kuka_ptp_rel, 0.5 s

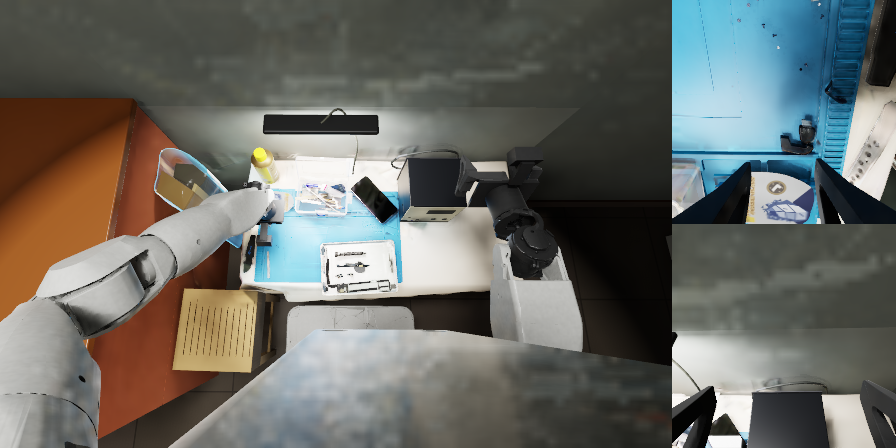R joints 31 -3 -2 126 -4 -27 1, 445 -234 482, 93 2 -37, 1 -100 -1, 89. L joints 27 33 -75 -55 -88 -37 25, 446 261 60, 0 -1 -100, 1 100 -1, 40. Torso joints -149. Base. Head 0 75. Camera 159 59 1072, 26 0 -97, 0 -100 0

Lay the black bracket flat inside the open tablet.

L: PTP_REL {A1 2.80, A2 -4.75, A3 -4.93, A4 10.90, A5 -7.18, A6 -0.05, A7 -10.66}
L: GRIP(40.5)
